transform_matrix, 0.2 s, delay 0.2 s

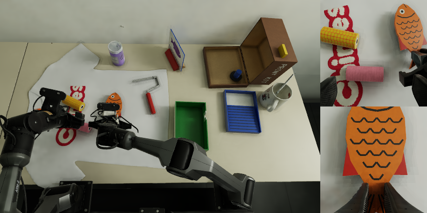R 287 175 41, 50 11 -86, -2 -99 -14, 19. L 263 296 188, 46 -10 -88, -22 -97 0, 88. Camera 2 -1 874, 39 -3 -92, -2 -100 3
right matrix: 0.869 -0.021 0.495 0.287 -0.085 -0.990 0.108 0.175 0.488 -0.136 -0.862 0.041; gripper: 0.019
left matrix: 0.861 -0.224 0.457 0.263 -0.199 -0.975 -0.104 0.296 0.469 -0.002 -0.883 0.188; gripper: 0.088

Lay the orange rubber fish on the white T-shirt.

right matrix: 0.865 -0.011 0.502 0.288 -0.058 -0.995 0.078 0.169 0.499 -0.097 -0.861 0.023; gripper: 0.008
left matrix: 0.861 -0.225 0.456 0.263 -0.200 -0.974 -0.104 0.296 0.468 -0.002 -0.884 0.188
